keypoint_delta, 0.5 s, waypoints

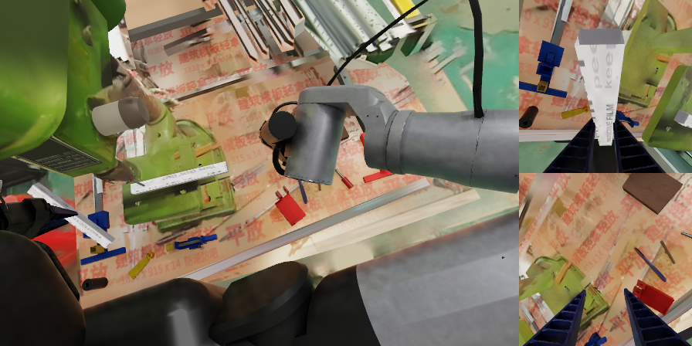R -17 606 247, -17 90 39, 82 35 -45, 52. L -507 585 87, 19 94 30, 75 -33 57, 24. Camera 843, -11 95 29, 99 11 0

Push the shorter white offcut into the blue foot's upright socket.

R406459501515525462463505413 L461559459436471562466453599
